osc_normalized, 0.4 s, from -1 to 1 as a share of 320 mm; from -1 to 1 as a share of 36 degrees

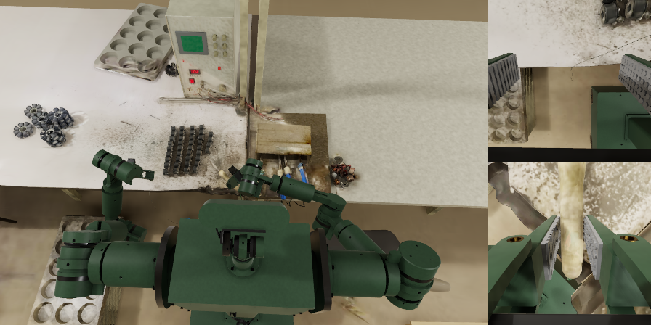R 432 63 13, 24 25 -94, 72 -69 0, 22. L 396 435 104, 29 0 -96, -2 -100 -1, 85. Camera -131 0 1200, 49 1 -87, 4 -100 1

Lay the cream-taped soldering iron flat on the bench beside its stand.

[-0.001, 0.001, -0.011, 0.000, 0.000, 0.000, 0.76, 0.000, 0.000, 0.000, 0.000, 0.000, 0.000, -1.00]
